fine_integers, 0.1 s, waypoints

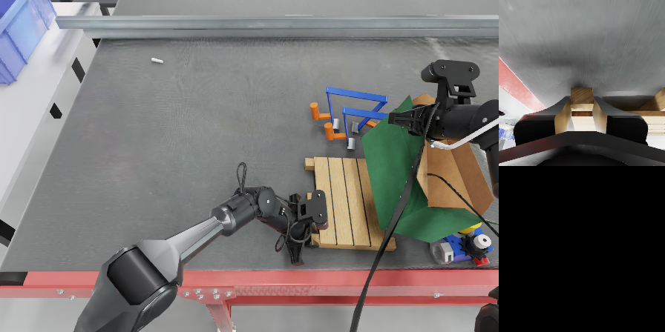R 399 -373 276, 71 -2 -71, 13 99 9, 3. L 278 -183 22, -9 -62 -78, 99 -16 0, 26. Camera 0 -9 746, 57 -5 -82, -10 -99 -1
39947,-37332,27551,1936,23494,466,287,27774,-18321,2172,19884,16970,-6940,2600

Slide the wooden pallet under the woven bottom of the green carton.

41664,-30472,27551,1905,23490,365,0,27126,-5184,172,19462,17752,-6749,0
